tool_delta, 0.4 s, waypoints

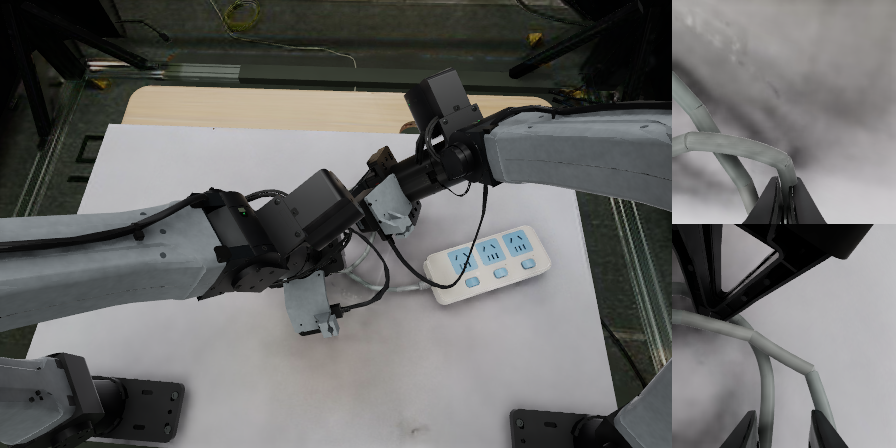R 2 509 231, -80 58 -12, -51 -57 64, 25. L -38 533 168, 23 94 27, -95 28 -16, 6. Camera 558, -3 93 38, 100 3 0

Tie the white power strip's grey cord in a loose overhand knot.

R494490512503499503499 L500500500500500500494
